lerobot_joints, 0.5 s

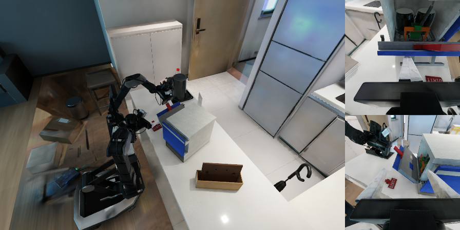R joints 67 89 -29 -51 -40 5, 247 -52 260, 88 44 -18, 44 -90 0, 101. L joints -15 124 -79 -15 -53 27, 461 92 180, 30 -90 -31, -95 -32 1, 0. Camera 87 -825 1055, 27 66 -70, 93 -38 0
{"right_j1.pos": 67.2, "right_j2.pos": 89.4, "right_j3.pos": -28.6, "right_j4.pos": -51.3, "right_j5.pos": -40.4, "right_j6.pos": 4.7, "right_grip.pos": 100, "left_j1.pos": -15.3, "left_j2.pos": 124.2, "left_j3.pos": -79.0, "left_j4.pos": -15.4, "left_j5.pos": -53.1, "left_j6.pos": 27.1, "left_grip.pos": 0}

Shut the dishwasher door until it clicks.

{"right_j1.pos": 67.2, "right_j2.pos": 89.4, "right_j3.pos": -28.6, "right_j4.pos": -51.3, "right_j5.pos": -40.4, "right_j6.pos": 4.7, "right_grip.pos": 100, "left_j1.pos": -22.6, "left_j2.pos": 128.0, "left_j3.pos": -105.7, "left_j4.pos": 3.9, "left_j5.pos": -46.6, "left_j6.pos": 22.8, "left_grip.pos": 0}
